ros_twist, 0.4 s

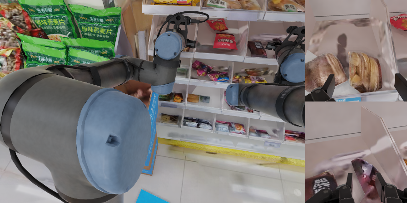R 739 -437 70, 86 -30 -42, -33 -95 0, 35. L 731 -9 79, 80 -12 -59, -15 -99 0, 87. Camera 79 -2 609, 52 12 -84, 12 -99 -6

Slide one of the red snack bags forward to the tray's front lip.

right_twist: {linear: {x: 0.002, y: 0.054, z: 0.006}, angular: {x: -0.01, y: -0.02, z: 0.03}}
right_gripper: {position: 0.035}
left_twist: {linear: {x: -0.016, y: 0.035, z: 0.016}, angular: {x: 0.00, y: 0.00, z: 0.01}}
left_gripper: {position: 0.087}
